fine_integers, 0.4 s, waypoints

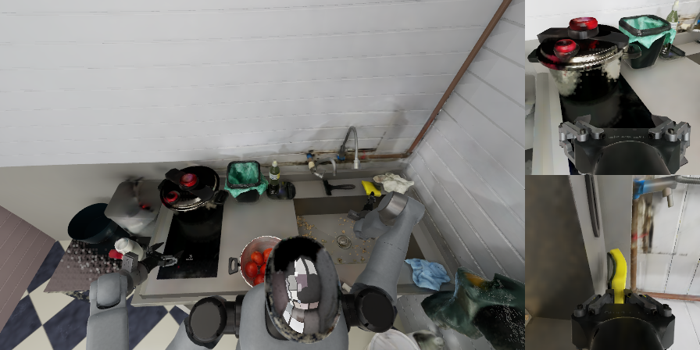R 634 -570 50, 85 -50 -14, 13 -7 99, 14. L 305 456 188, 74 -31 -59, -39 -92 1, 102. Camera -121 61 1114, 66 0 -75, -4 -100 -3
63419,-56965,5004,15398,8879,7620,1408,30463,45567,18826,26002,-5193,13127,10180

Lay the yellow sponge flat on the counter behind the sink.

68060,-56898,2969,15406,8865,7630,0,30463,45566,18826,26002,-5193,13127,10180
